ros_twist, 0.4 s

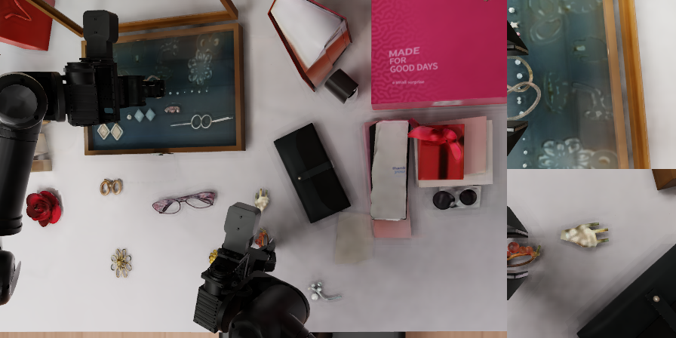R 147 10 21, 20 -5 -98, -26 -97 0, 33. L 452 232 63, 20 1 -98, -6 -100 -2, 64. Camera 309 -216 876, -2 27 -96, 1 -96 -27

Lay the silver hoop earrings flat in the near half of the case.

right_twist: {linear: {x: 0.009, y: -0.027, z: 0.104}, angular: {x: -0.01, y: -0.02, z: 0.02}}
right_gripper: {position: 0.032}
left_twist: {linear: {x: -0.146, y: -0.197, z: 0.012}, angular: {x: -0.01, y: 0.00, z: 0.22}}
left_gripper: {position: 0.054}
